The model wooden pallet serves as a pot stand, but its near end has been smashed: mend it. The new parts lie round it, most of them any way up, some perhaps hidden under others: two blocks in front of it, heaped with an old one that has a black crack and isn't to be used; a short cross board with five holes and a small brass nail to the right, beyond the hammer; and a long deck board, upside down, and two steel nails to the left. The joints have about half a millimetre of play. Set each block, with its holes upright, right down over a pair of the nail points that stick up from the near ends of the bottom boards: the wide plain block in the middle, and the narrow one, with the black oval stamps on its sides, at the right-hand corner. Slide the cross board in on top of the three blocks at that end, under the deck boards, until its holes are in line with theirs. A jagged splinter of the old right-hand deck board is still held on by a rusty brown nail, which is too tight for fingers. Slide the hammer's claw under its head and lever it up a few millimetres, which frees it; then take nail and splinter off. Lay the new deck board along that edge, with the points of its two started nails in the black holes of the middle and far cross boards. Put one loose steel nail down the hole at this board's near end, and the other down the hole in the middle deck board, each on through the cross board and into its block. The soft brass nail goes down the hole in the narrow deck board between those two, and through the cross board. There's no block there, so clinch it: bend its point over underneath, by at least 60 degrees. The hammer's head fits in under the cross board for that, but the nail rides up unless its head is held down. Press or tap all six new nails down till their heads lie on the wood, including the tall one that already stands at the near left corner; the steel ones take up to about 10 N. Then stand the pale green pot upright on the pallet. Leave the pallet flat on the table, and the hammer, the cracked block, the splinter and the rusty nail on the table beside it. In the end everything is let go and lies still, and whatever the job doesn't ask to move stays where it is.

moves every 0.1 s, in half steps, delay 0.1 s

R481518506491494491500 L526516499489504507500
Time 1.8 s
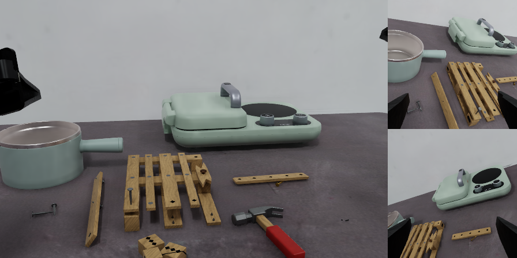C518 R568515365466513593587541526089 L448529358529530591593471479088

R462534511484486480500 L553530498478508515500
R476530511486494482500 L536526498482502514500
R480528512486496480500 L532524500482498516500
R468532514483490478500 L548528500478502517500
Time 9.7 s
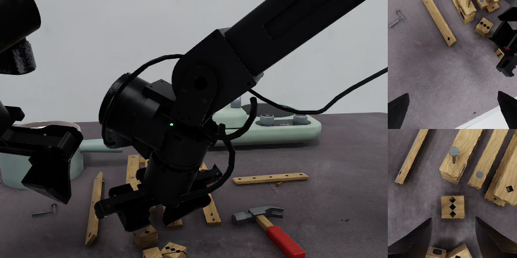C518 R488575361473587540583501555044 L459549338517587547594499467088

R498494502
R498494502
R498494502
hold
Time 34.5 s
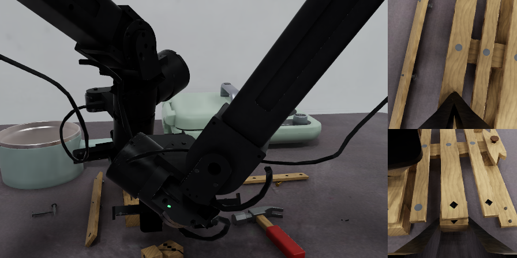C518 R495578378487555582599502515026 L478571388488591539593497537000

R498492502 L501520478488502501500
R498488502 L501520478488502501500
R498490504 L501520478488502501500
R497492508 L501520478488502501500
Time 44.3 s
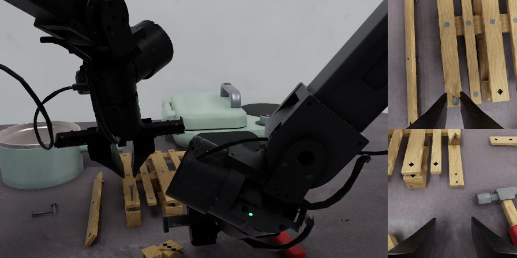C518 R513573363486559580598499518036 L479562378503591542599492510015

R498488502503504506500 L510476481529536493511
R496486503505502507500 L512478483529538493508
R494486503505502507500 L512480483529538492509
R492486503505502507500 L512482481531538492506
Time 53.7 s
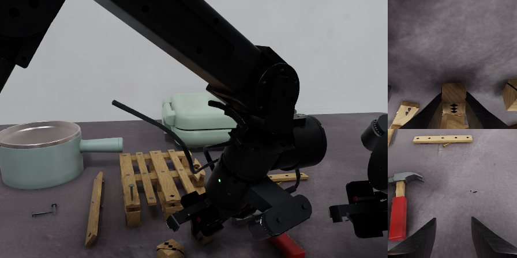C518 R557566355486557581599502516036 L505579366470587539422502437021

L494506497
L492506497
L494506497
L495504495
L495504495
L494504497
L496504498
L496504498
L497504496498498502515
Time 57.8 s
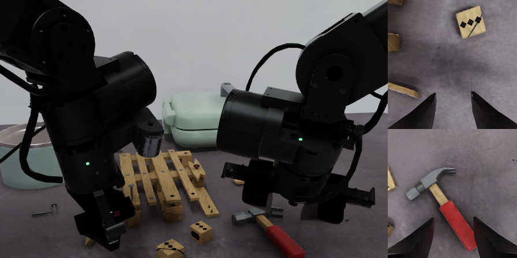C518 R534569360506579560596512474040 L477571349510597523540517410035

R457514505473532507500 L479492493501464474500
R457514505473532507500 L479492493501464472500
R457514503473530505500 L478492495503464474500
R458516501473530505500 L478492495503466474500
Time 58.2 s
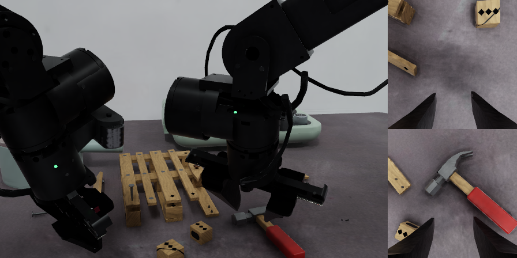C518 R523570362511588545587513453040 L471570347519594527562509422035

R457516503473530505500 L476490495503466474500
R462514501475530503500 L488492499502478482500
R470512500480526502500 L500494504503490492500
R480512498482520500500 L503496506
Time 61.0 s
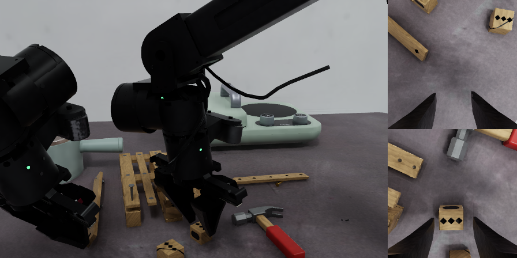C518 R506578365514598510562499421040 L467568346527590533578500437035

R498516504
R498510502
R498504502
hold
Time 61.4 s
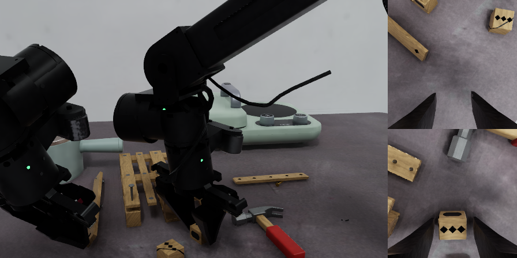C518 R506581365514599510562500421040 L467568346527590533578500437035

R498502502500498500476
R498502502500500500476
R498500502500500500486
R498500502502500500491
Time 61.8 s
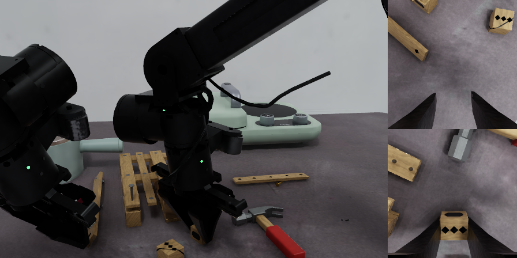C518 R506581365514599510562499422025 L467568346527590533578500437035

R500500502502500500491
R500500500500500500491
R500468502
R500438504502502500490
R508410515500514500490
R515398528500524498490
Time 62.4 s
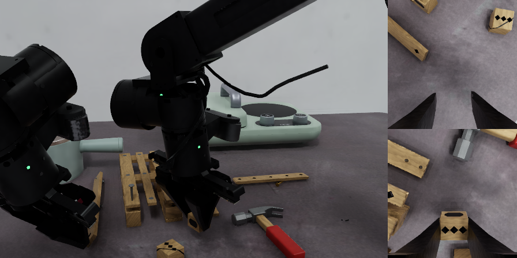C518 R505576366513599511562500422025 L467568346527590533578500437035

R523426541498536498490
R527460544499540496490
R525502543497544496490
R521522545496544498490
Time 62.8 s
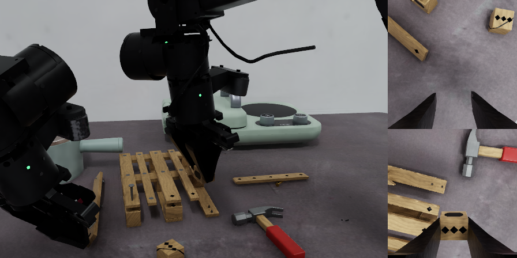C518 R507562375515599509543501410025 L467568346527590533578500437035

R514538534498534500490
R508540519498522500490
R501536510500512500490
R503532508500510500490
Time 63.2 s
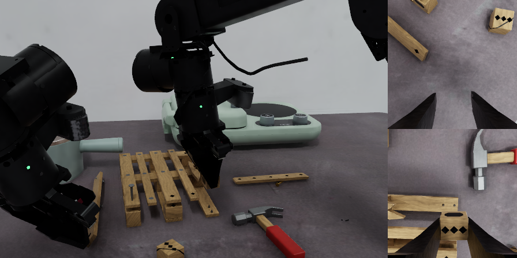C518 R509568382517598505526500403025 L467568346527590533578500437035

R503526506500508500490
R502514502
R502512500
R502514498
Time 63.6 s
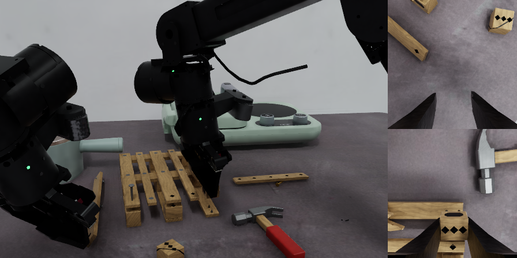C518 R510572383517598505522501402025 L467568346527590533578500437035

R502518498
R502518500
R502518500498504500490
R502514500
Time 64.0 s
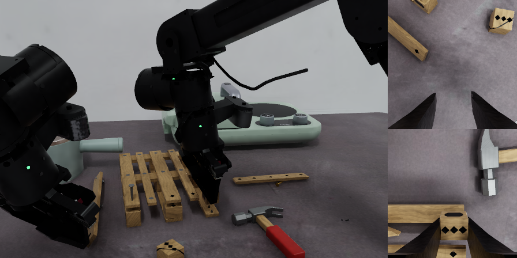C518 R510575383517598505522501402025 L467568346527590533578500437035

R502508496
R502502496
hold
hold
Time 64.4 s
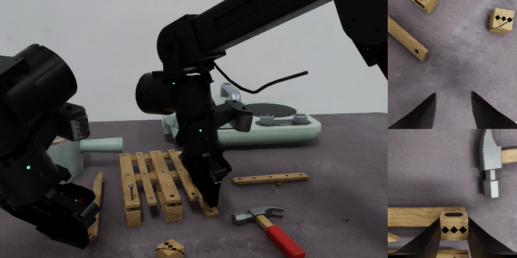C518 R510577383517598504521501402025 L467568346527590533578500437035

hold
hold
R500504498
R498508498500498502490
R498512498
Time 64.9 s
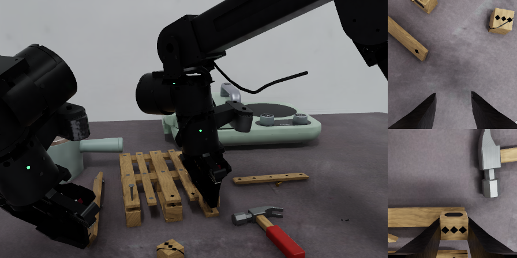C518 R510577383517598504520500402025 L467568346527590533578500437035

R498510500
R496510501
R496512501
R496512501
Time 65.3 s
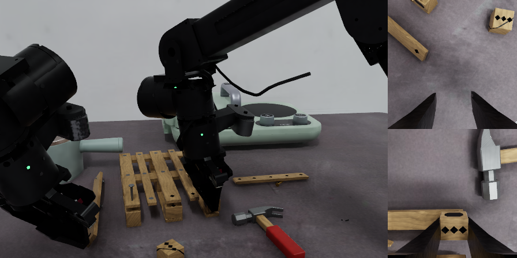C518 R510578383517599504520500402025 L467568346527590533578500437035

R500500500500500500490
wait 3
R498498502
R498494504
R495496505
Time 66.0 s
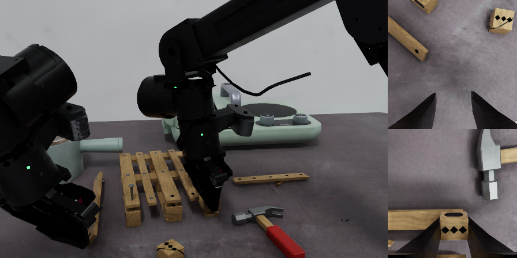C518 R510578383516599504520500402025 L467568346527590533578500437035

R496498503
R498502502
R500504500
R500506500
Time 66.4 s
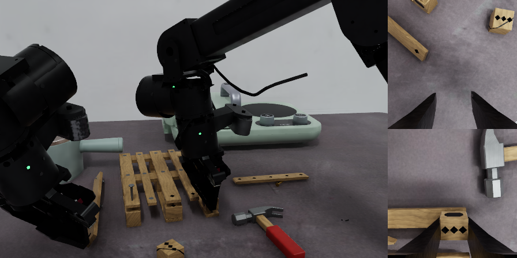C518 R509578383517599504520500402025 L467568346527590533578500437035

R498508500
R498510500
R498510500
R498506500
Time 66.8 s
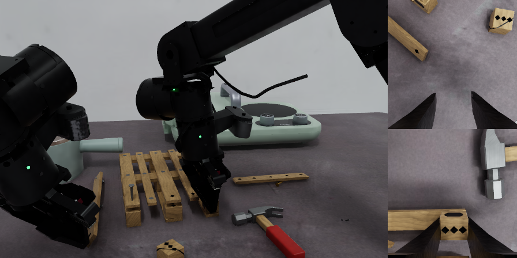C518 R510579383517599504520500402025 L467568346527590533578500437035

R498504500
R498504500
R498504500
R498504500
R498504502
R498504502
R498504500
R498504502
R498504502500498502514
R498504500500498502512
R498502502500500502508
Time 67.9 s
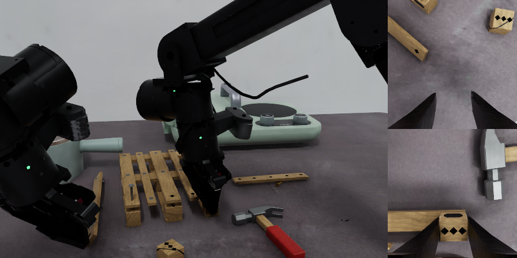C518 R510580383517599503521500402032 L467568346527590533578500437035

R497502506
R497478508504494502500
R499452508506490503500
R506448515510476503500
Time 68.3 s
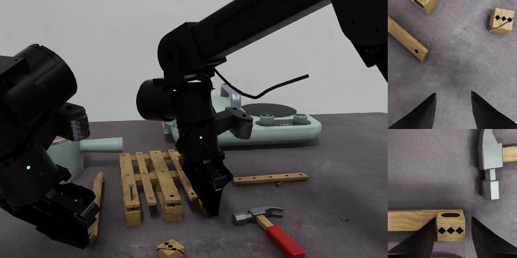C518 R509579383516599503522500402036 L467568346527590533578500437035

R522456519514464504500
R530476522514458502500
R525482525516456504500
R523484525516456504500
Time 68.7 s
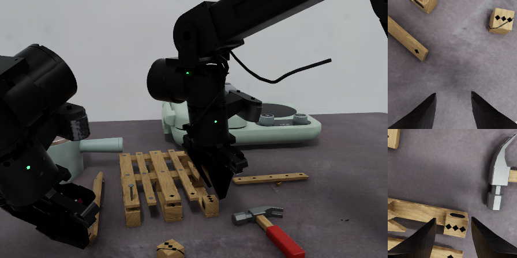C518 R513573385511599512541507409036 L467568346527590533578500437035

R521484525518456504500
R523486527518456504500
R523486529518454504500
R521486527518458504500 L511484524500490500500
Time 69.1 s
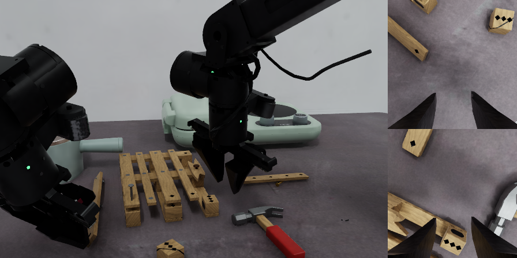C518 R518572389503597522563515424036 L467568346527590533578500437035

R517486524516462504500 L522468547498478500500
R510488519512468503500 L524466551498476500500
R510488519511468505505 L522474551496472500500
R514488518513464506505 L523480555496468500500
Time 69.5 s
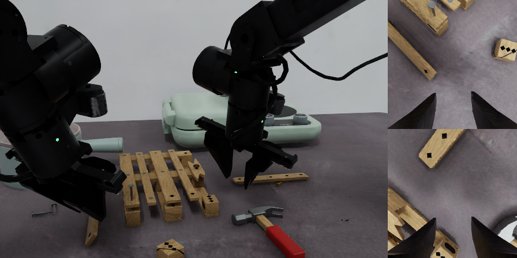C518 R522572391497596528577520439036 L471564353524591535583499444035

R510486515513472506500 L519486545498474500500
R510486519513470506500 L520490547498472500500
R512488520513464506500 L527490558496466500500
R510488517512472503500 L521492545498474500500
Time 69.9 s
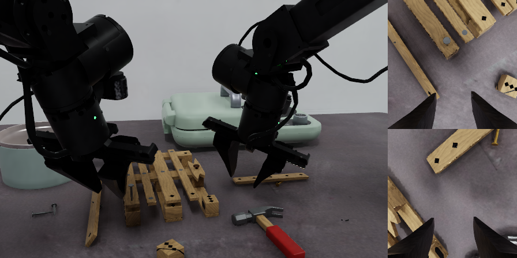C518 R525572393487594532587526458040 L476561364517592536592498462035

R510486519514470504500 L519496545498472500500
R512486520515464506500 L523498555496468501500
R510486519513472506500 L519498545498474502500
R508486519513470506500 L517500544496474501500
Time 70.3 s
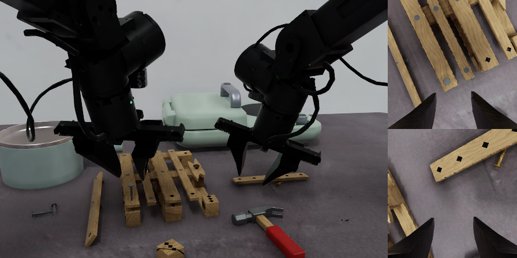C518 R529572396479592534592530476040 L481560374510592538598498478035

R510486517515464506500 L521502555496468501500
R508486517513472506500 L515504542498474502500
R508486519513470506500 L513510542496472501500
R510486519515464506500 L522512553496468501500
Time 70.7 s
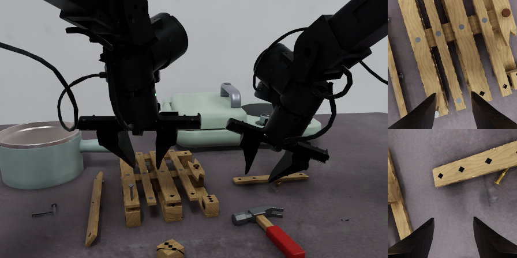C518 R531573398471589534594533494040 L485560383505593537600497494035

R510486517514472504500 L517514542496474501500
R508484517513470506500 L513522540496474503500
R508486517515466506500 L518530549496470503500
R510486515513470506500 L513532544498474504500
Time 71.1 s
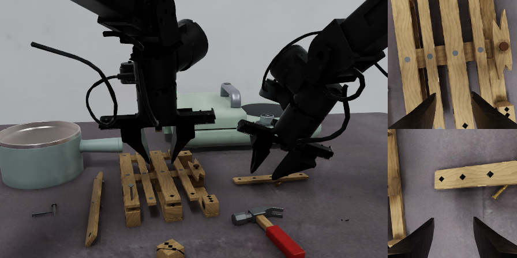C518 R535573400463587533593535512040 L490563393499593536599497511035

R510486517515466506500 L502520518498484504500
R514488520517460506500 L495506505500492504500
R517490522519456506500 L494504501
R515488522519454506500 L494506499
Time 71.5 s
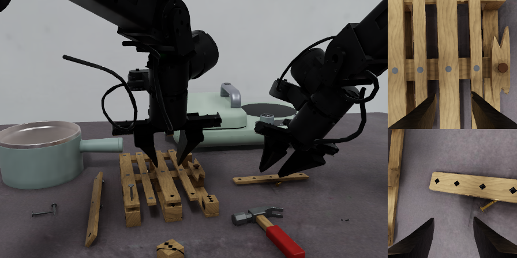C518 R539573403454584529587536533040 L492566397496594535598497519035

R513486522519452508500 L494506499
R516486520519452508500 L494506499
R518488516519452506500 L496504500
R516488516519452506500
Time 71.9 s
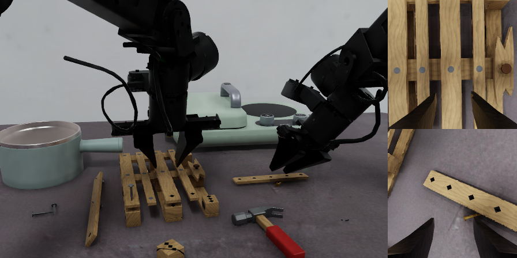C518 R543573406444580523574535558040 L491567397494594535598499520035

R516488516517454508500
R518490514517454508500
R518490514517452508500
R517490512517452508500
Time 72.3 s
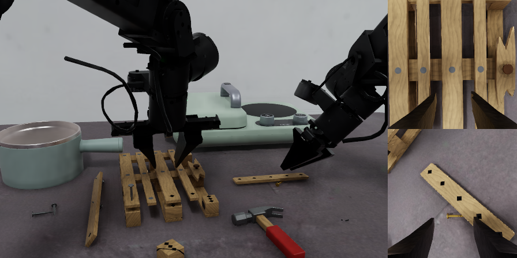C518 R548574410437576513554532578040 L491567397494594534598499520035

R517490510517454510500
R519492510517454510500
R519492510515454510500
R519494508515454510500
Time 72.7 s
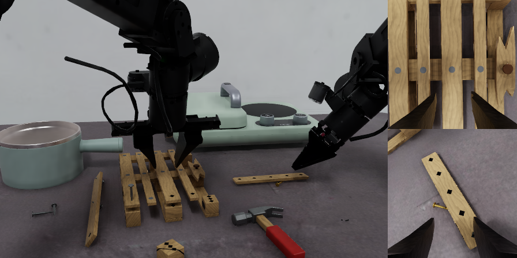C518 R553575413432574501529525592040 L491567397494594534598499520035

R515494506513458510500
R514492504513464508500
R510490503511470507500
R504490500507482507500
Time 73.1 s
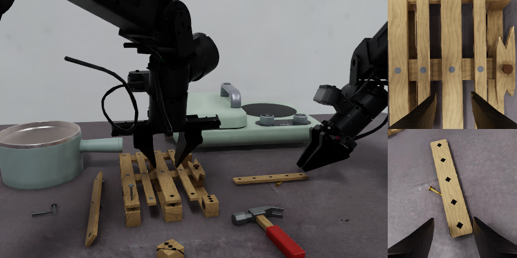C518 R556576416431572490505519598040 L491567397494594534598499520035

R506492501505484507500
R507492505505482505500
R509494505505478505500
R512496503505478505500
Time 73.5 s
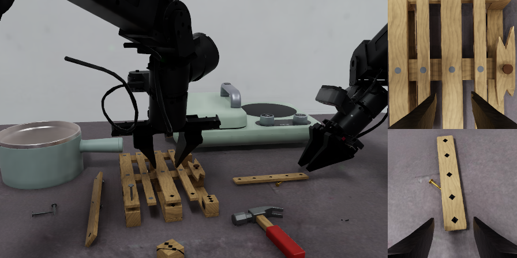C518 R558576417431571485494515599040 L491567397494594534598499520035

R506494499503486504500
R502492496501492504500
R498488498
R498490498
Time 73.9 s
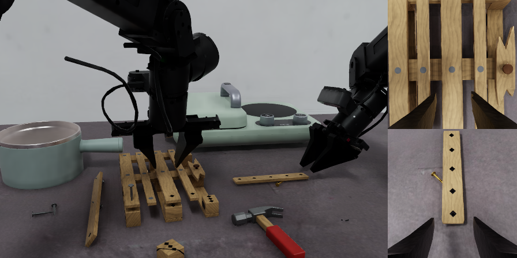C518 R559577417432571481486513598040 L491567397494594534598499520035

R498490498
R498490498
R498492500
R498494502
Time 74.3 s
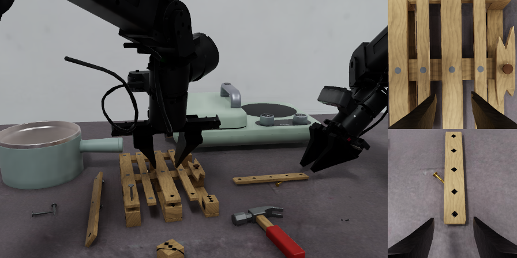C518 R559576417432570480485513598040 L491567397494594534598499520035

R498494502
hold
hold
hold
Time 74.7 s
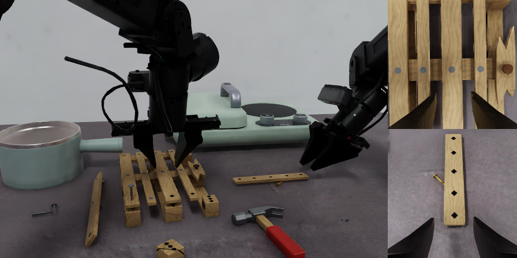C518 R559576417431570480485513598040 L491567397494594534598499520035

hold
L500516500
L498532502
L500528502
L500520502
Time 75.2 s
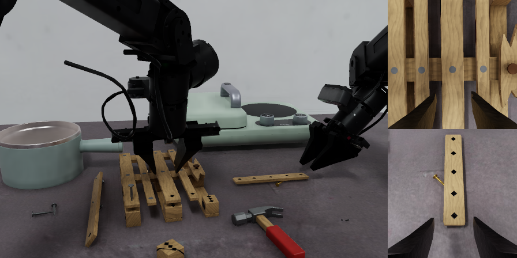C518 R559576417431570480485513598040 L491570397493594534598500520035

L500518504
L500514502
L500506502
L500502502500500500479
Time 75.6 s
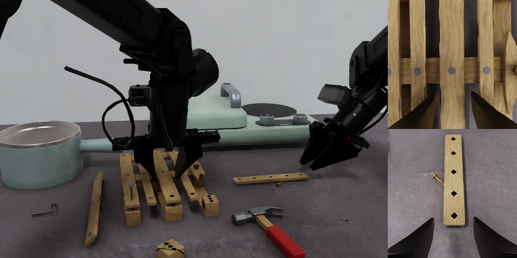C518 R559576417431570480485513598040 L491573397494594534598499520035

L498502500498500500479
L498502500498500500489
L500502500500500498491
L500502500500500498491
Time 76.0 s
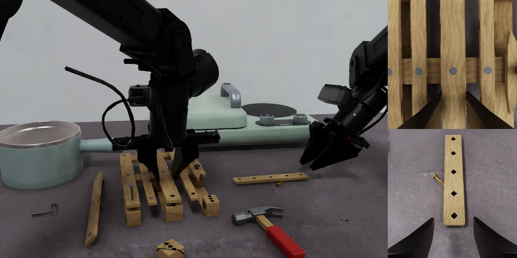C518 R559576417431570480485513598040 L491573397493594534598500520024

L500502500500500498491
L503502494500504500490
L507500489500508500490
L505502489498508500490
